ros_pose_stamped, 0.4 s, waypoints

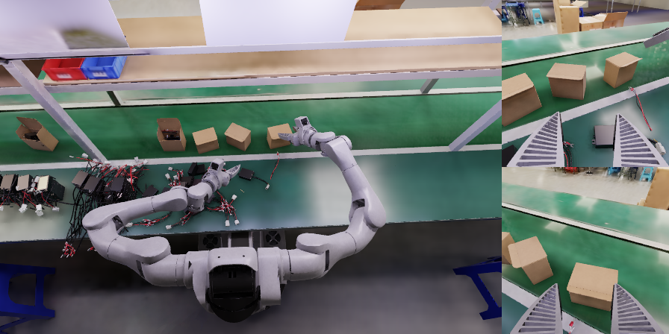R 693 -261 207, 68 33 -65, 43 -90 0, 78. L 533 31 177, 76 -35 -55, -42 -91 1, 78. Camera -139 -45 1310, 50 -2 -87, -4 -100 0
right_pose: {position: {x: 0.6927, y: -0.2608, z: 0.2075}, orientation: {x: -0.886, y: -0.203, z: -0.407, w: 0.093}}
right_gripper: {position: 0.0783}
left_pose: {position: {x: 0.5328, y: 0.0306, z: 0.1770}, orientation: {x: 0.860, y: -0.189, z: 0.462, w: 0.105}}
left_gripper: {position: 0.0782}

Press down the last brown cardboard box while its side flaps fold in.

right_pose: {position: {x: 0.6918, y: -0.2599, z: 0.2055}, orientation: {x: -0.887, y: -0.203, z: -0.405, w: 0.094}}
right_gripper: {position: 0.0790}
left_pose: {position: {x: 0.5364, y: 0.0316, z: 0.1825}, orientation: {x: 0.857, y: -0.190, z: 0.468, w: 0.102}}
left_gripper: {position: 0.0791}
